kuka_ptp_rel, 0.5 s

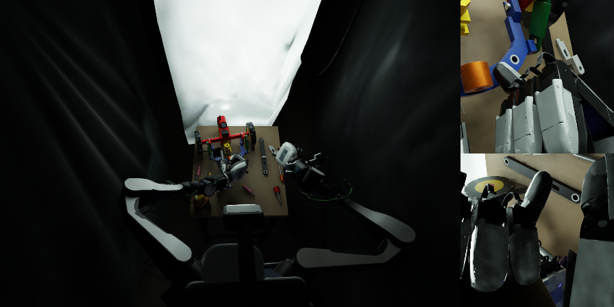R joints -12 -36 37 -43 -23 -61, 428 -243 145, -1 -1 -100, -84 -55 1, 32, tips 49 99 62, 51 42 67, 27 74 -2, 39 71 -18, 48 69 -36. L joints 35 -75 55 150 17 -3, 486 29 64, 63 13 -76, 20 -98 1, 31, tips 32 -108 65, 36 -42 72, 25 -74 9, 40 -72 -4, 57 -69 -15. Camera -100 38 1163, 49 -1 -87, 1 -100 1

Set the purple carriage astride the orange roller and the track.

R: GRIP(37.3)
L: PTP_REL {A1 -4.69, A2 3.10, A3 -3.73, A4 -13.66, A5 -3.89, A6 12.52}
L: GRIP(37.3)
